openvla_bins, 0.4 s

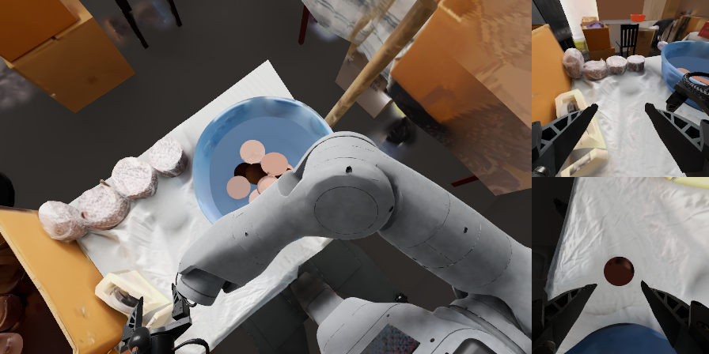R -110 245 727, 1 26 97, -88 -45 13, 82. L -263 283 611, -32 -56 76, 91 -39 10, 82. Camera 831, 0 -26 -97

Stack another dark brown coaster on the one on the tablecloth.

136 86 56 129 142 176 255 128 128 128 128 128 128 255
